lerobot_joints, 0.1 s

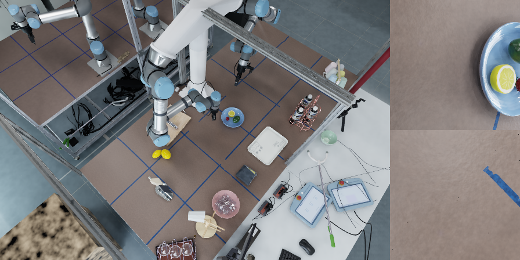R joints 22 -65 117 -99 105 209, 303 -155 122, 0 0 -100, -69 72 0, 43. L joints -16 -86 -126 -135 -94 -103, 254 204 182, 18 -51 -84, 29 -79 54, 51. Camera 901 -1022 1939, -31 33 -89, 74 68 0
{"right_j1.pos": 22.4, "right_j2.pos": -64.5, "right_j3.pos": 116.5, "right_j4.pos": -99.5, "right_j5.pos": 105.1, "right_j6.pos": 208.7, "right_grip.pos": 49, "left_j1.pos": -15.8, "left_j2.pos": -86.0, "left_j3.pos": -126.4, "left_j4.pos": -135.2, "left_j5.pos": -94.1, "left_j6.pos": -102.9, "left_grip.pos": 58}

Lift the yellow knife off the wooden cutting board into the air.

{"right_j1.pos": 19.2, "right_j2.pos": -82.6, "right_j3.pos": 128.1, "right_j4.pos": -92.2, "right_j5.pos": 102.8, "right_j6.pos": 223.7, "right_grip.pos": 54, "left_j1.pos": -15.8, "left_j2.pos": -86.0, "left_j3.pos": -126.4, "left_j4.pos": -135.2, "left_j5.pos": -94.1, "left_j6.pos": -102.9, "left_grip.pos": 58}
